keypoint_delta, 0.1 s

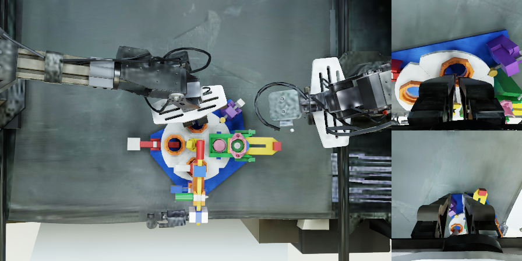R 260 651 63, -5 100 -1, 10 -1 -100, 18. L 42 753 44, 20 96 -22, 95 -14 27, 0. Camera 852, 6 100 3, 100 -6 0

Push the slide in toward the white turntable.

R490526468505500489507499508 L499488500503500500503500500
